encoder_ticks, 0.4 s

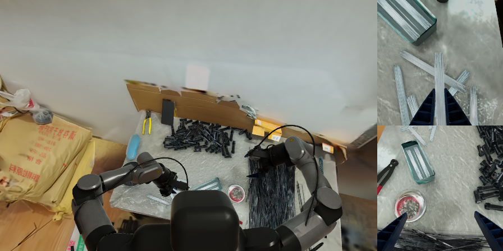R joints -46 -73 46 -65 59 -75 -6, 394 -311 172, 2 59 -81, 100 -4 0, 98. L joints -62 45 -75 -90 -90 -56 -29, 312 51 62, -16 -39 -91, -93 37 0, 12. Camera -12 15 1313, 49 -3 -87, -4 -100 2
1526,1216,2571,1303,2723,1193,1983,98,1348,2564,1192,1022,1019,1412,1721,12

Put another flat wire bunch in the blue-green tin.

1526,1216,2571,1303,2723,1193,1983,98,1346,2561,1190,1018,1013,1415,1702,0
